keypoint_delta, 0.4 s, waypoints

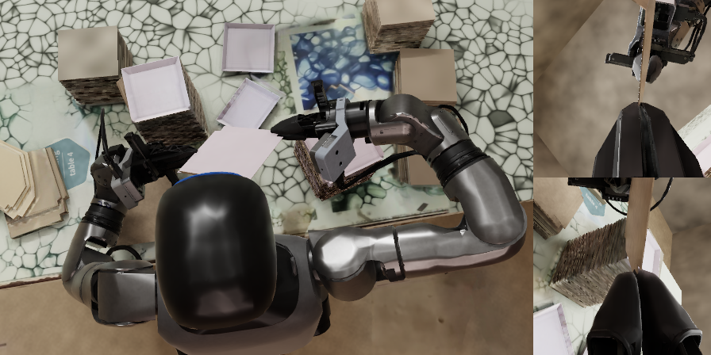R 18 684 246, -93 38 0, -33 -81 49, 0. L -110 717 223, 86 -51 1, 41 68 -61, 0. Camera 948, 0 97 25, 100 0 0

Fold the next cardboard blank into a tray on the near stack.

R486459499519529489516537480 L495473510498496494506512507
